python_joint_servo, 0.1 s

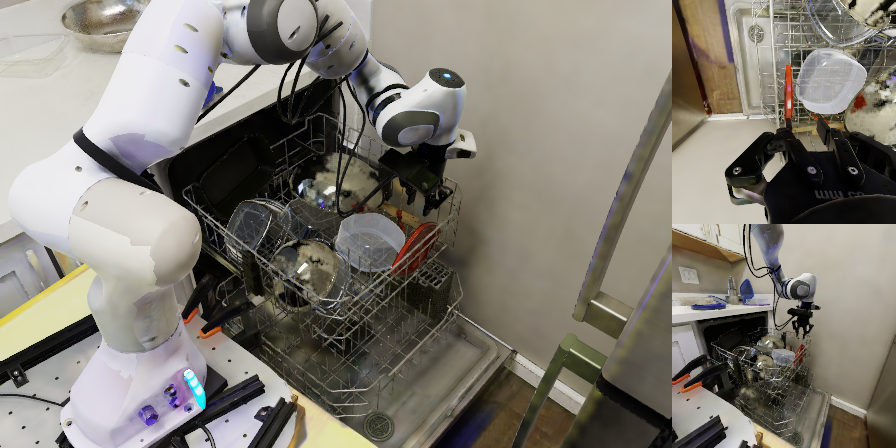R joints 12 51 -21 -96 38 143 -25, 667 -70 -160, 6 10 -99, 10 99 10, 41. Camera -229 -538 711, 57 45 -68, 62 -79 -1
arm.servo_j([0.205, 0.895, -0.360, -1.667, 0.669, 2.489, -0.442])
arm.gripper.move(0.041)

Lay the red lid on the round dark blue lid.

arm.servo_j([0.195, 0.940, -0.367, -1.620, 0.662, 2.472, -0.417])
arm.gripper.move(0.040)
